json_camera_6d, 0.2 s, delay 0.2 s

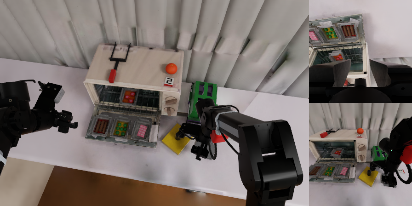R 186 169 811, 0 54 84, -44 76 -48, 59. L -277 43 633, 17 -2 99, -96 -23 16, 39. Camera 793, 0 -53 -84
{"right": {"position": [0.186, 0.169, 0.811], "rotation": [0.898, 0.370, -0.239, -0.441, 0.759, -0.479], "gripper": 0.059}, "left": {"position": [-0.277, 0.043, 0.633], "rotation": [-0.226, 0.972, 0.057, -0.959, -0.232, 0.161], "gripper": 0.039}}

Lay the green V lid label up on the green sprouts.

{"right": {"position": [0.186, 0.159, 0.796], "rotation": [0.891, 0.387, -0.235, -0.453, 0.750, -0.482], "gripper": 0.054}, "left": {"position": [-0.261, 0.045, 0.633], "rotation": [-0.204, 0.978, 0.037, -0.953, -0.207, 0.223], "gripper": 0.075}}
